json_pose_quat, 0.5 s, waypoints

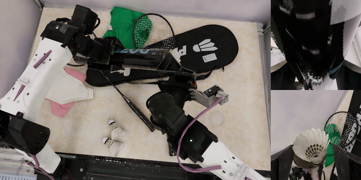R 366 -71 292, 95 -29 -15, -26 -42 -87, 69. L 415 98 188, 16 -48 -86, 97 -8 22, 62. Camera 154 23 771, 25 2 -97, 10 -99 0
{"right": {"position": [0.366, -0.071, 0.292], "rotation": [0.247, -0.586, 0.480, -0.604], "gripper": 0.069}, "left": {"position": [0.415, 0.098, 0.188], "rotation": [0.243, 0.726, 0.635, -0.102], "gripper": 0.062}}

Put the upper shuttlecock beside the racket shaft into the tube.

{"right": {"position": [0.368, -0.071, 0.297], "rotation": [0.249, -0.576, 0.488, -0.606], "gripper": 0.070}, "left": {"position": [0.415, 0.098, 0.189], "rotation": [0.246, 0.726, 0.634, -0.103], "gripper": 0.021}}
